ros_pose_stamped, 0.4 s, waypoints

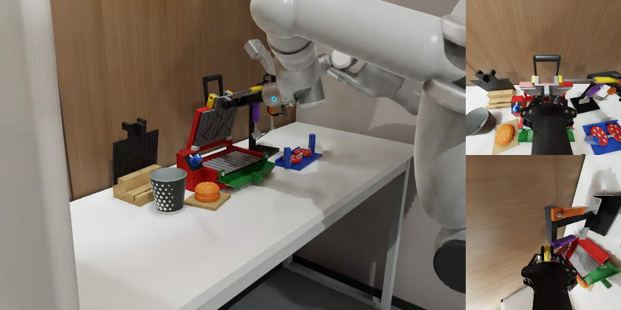R 652 -145 227, 88 26 -40, -41 -1 -91, 15. L 626 34 210, 95 0 -30, 0 -100 0, 12. Camera -152 909 467, 62 -71 -32, -75 -66 0
right_pose: {position: {x: 0.6521, y: -0.1451, z: 0.2274}, orientation: {x: -0.642, y: 0.536, z: -0.306, w: 0.455}}
right_gripper: {position: 0.0148}
left_pose: {position: {x: 0.6259, y: 0.0342, z: 0.2101}, orientation: {x: 0.807, y: 0.000, z: 0.591, w: 0.000}}
left_gripper: {position: 0.0119}

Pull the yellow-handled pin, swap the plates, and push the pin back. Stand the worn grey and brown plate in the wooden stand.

right_pose: {position: {x: 0.6520, y: -0.1453, z: 0.2276}, orientation: {x: -0.642, y: 0.536, z: -0.307, w: 0.455}}
right_gripper: {position: 0.0000}
left_pose: {position: {x: 0.6103, y: 0.0340, z: 0.2222}, orientation: {x: 0.807, y: 0.000, z: 0.591, w: 0.001}}
left_gripper: {position: 0.0000}
